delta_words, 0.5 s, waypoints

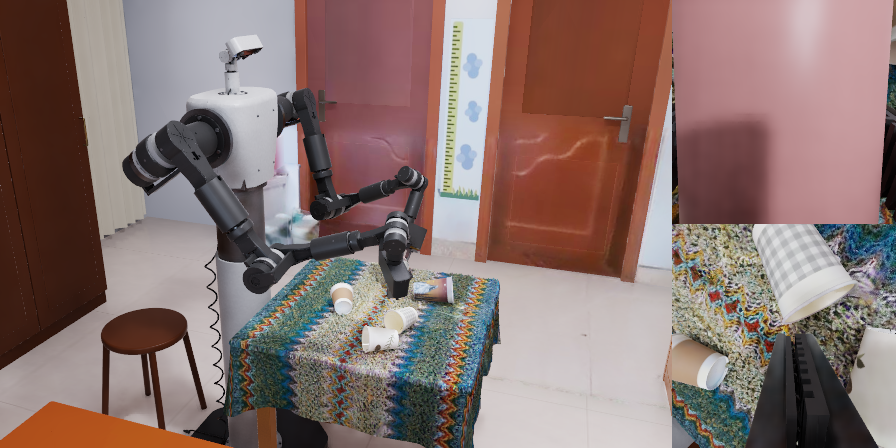R 157 781 1563, 1 91 40, 25 39 -89, 1. L 199 828 1901, -32 83 -45, -87 -45 -21, 66. Camera 921, 0 34 94, 100 0 0

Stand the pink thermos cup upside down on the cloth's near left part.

R right 0 tipaway 0 close 1 L near 4 tipaway 1 ccw 7 tipleft 5 close 7
